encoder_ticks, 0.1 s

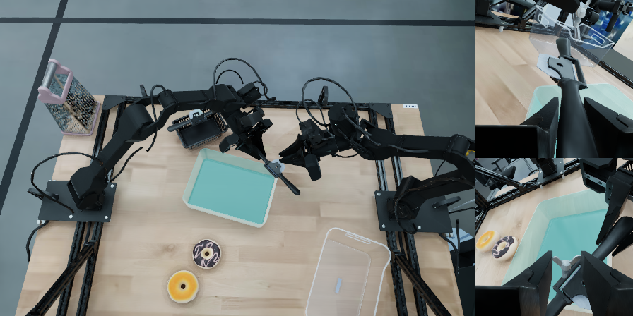R joints -29 76 34 14 -37 8, 95 -99 168, -16 91 -38, 91 -2 -42, 21. L joints 35 142 108 -43 79 53, 130 -40 103, -79 -58 -20, -61 69 40, 18. Camera -298 21 1029, 41 1 -91, 3 -100 1
1714,2909,2431,2206,1623,2144,21,2442,3658,3274,1560,2943,2654,18

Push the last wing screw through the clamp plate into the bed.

1704,2977,2363,2402,1590,1958,14,2442,3658,3274,1560,2943,2654,0
